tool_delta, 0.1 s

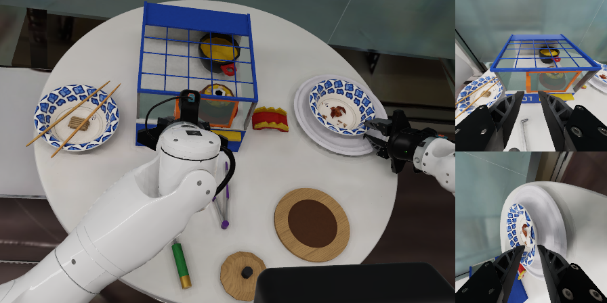R 495 802 606, -37 61 70, 29 79 -54, 21. L 42 676 488, -4 57 82, 100 0 4, 24. Camera 856, 16 83 53, 98 -19 0

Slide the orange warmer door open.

R499500474499500499501 L502493517500500500499
